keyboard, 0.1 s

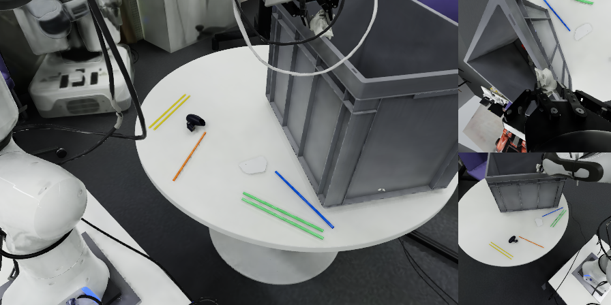R 205 299 768, 43 86 27, -88 33 33, 40. Camera 773, -1 68 73, 100 1 0

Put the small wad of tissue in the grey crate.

> d25 r1 w2 i1 e1 x40
